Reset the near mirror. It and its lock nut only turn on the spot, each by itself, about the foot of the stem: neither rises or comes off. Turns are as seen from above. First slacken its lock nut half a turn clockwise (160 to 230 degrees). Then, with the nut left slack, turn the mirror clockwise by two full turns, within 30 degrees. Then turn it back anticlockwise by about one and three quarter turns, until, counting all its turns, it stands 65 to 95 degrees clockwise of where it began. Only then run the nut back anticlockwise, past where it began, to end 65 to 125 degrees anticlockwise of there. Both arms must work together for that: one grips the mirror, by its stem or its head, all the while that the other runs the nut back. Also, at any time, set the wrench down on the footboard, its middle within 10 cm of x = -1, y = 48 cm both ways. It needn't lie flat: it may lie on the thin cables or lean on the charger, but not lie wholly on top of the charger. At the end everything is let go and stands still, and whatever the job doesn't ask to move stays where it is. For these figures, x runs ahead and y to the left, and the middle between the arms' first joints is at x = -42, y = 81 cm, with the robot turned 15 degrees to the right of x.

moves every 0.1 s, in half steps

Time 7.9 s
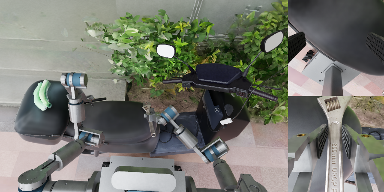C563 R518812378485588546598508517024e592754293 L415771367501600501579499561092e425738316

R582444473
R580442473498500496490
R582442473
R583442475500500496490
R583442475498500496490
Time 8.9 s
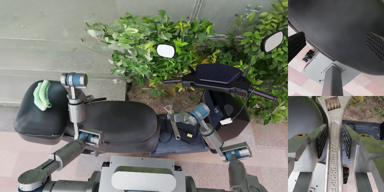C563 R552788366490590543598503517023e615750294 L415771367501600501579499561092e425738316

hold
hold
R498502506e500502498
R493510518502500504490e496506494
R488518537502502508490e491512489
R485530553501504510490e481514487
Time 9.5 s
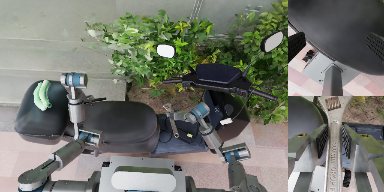C563 R550791372487589544598506516023e613752292 L415771367501600501579499561092e425738316

R488546565501506512490e477518483
R493562573503508512490e473522478
R503580576503508510490e468524474
R511598573502510508490e464526472
R522620565502510506490e464526468
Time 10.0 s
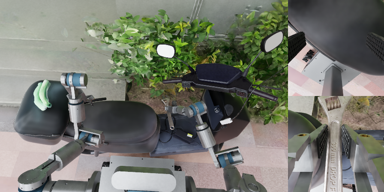C563 R551812391483587547599514509023e605758286 L415771367501600501579499561092e425738316

R529640546502508500490e462526464
R538660524502508496490e459526460
R538670500500504494490e459524458
R536680472498502492490e459522460
R531682446495498490490e459520458
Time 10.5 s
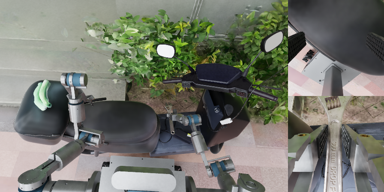C563 R562856392490587547599508506023e595764276 L415771367501600501579499561092e425738316

R521672423495494488490e459516460
R514664403493494488490e463514460
R505648393493492490490e468510464
R497628390493490490490e472508468
R491604394494490492490e474506472
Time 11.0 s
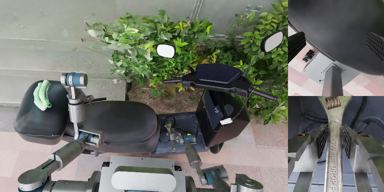C563 R564895366495591542599499514023e587767267 L415771367501600501579499561092e425738316

R488580411496490494490e479504477
R488556433496494496490e485502485
R492530460e491502491
R497510488e498500496
hold
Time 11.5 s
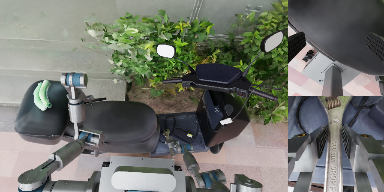C563 R562905354496592540598497518023e584768264 L415771367501600501579499561092e425738316

hold
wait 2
R500500500500498500520
R500500500500498500520
R500500498500500500518
R500500498500500500505
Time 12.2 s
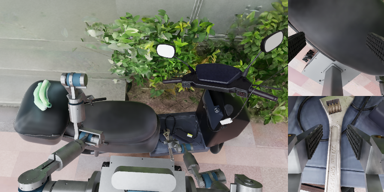C563 R562904355495592540598497518040e584768263 L415771367501600501579499561092e425738316

hold
hold
hold
R507452492
R513406485
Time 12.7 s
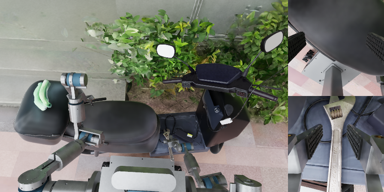C563 R561897355494591541598498519040e585769257 L415771367501600501579499561092e425738316

R520394475
R520394475
R521392481
R519392483
R519390489500500500484
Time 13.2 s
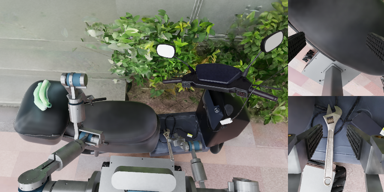C563 R566868350495591540598497519038e590771240 L415771367501600501579499561092e425738316

R520390493500500500484
R520390499500500500488
R520390503
R522390507
R523390511
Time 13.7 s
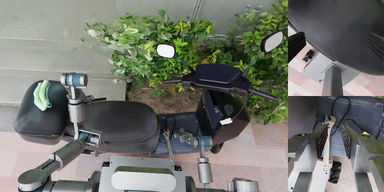C563 R572839350495592540598498519024e593771240 L415771367501600501579499561092e425738316

R523390515
R525388516
R527390518
R529390518
R531390518
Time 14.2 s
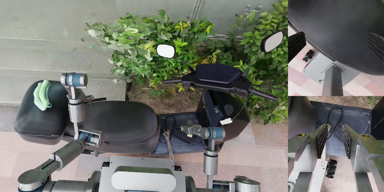C563 R579810355495592540598498519024e596769255 L415771367501600501579499561092e425738316

R535390518
R539392514
R541392511
R545392511
R547392509504502498500
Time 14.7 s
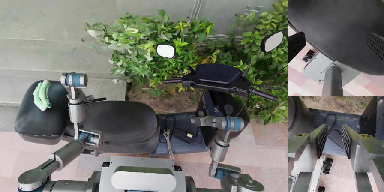C563 R590782357495592540598497519024e601762277 L415771367501600501579499561092e425738316

R551396507510502497500
R555398507512500495500
R559400508514502495500
R561398510516502495500
R563402512518502493500
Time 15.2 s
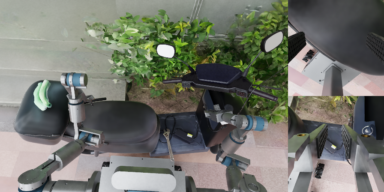C563 R604755360499586551598491517024e611751292 L415771367501600501579499561092e425738316

R565404516520502493500e562450534
R568408524520502493500e566452526
R572410530520502493500
R572416538520502493500
R571418546520502493500
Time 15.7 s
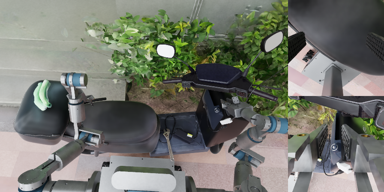C563 R622732368506576565597481513024e625739299 L415771367501600501579499561092e425738316

R571424552518502495500
R572428556518502495500e544466503
R572432562516504495500e542466501
R572434564514502495500
R570434566512502495500
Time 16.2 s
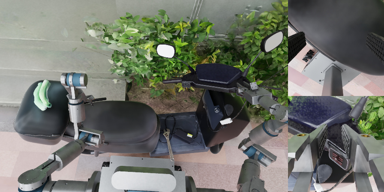C563 R641714384510565575597476509024e633731301 L415771367501600501579499561092e425738316

R568436566510502497500
R540462538506500498500
R511488509
hold
hold
R504512504500500500505
